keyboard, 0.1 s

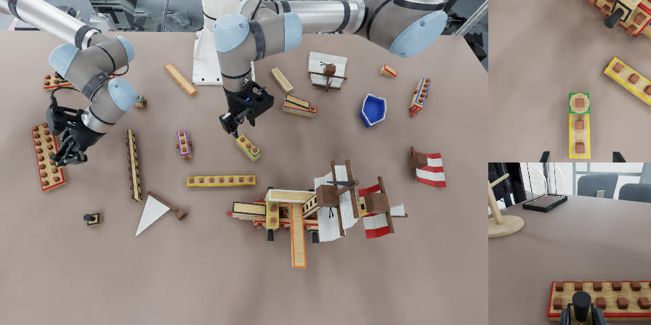R -527 638 297, -75 54 -39, -47 -1 88, 31. L 28 604 396, 14 98 -16, -76 0 -65, 68. Camera 704, 4 91 42, 100 -5 0

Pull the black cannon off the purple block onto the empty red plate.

R> a1 r1 s1 x30 L> x1
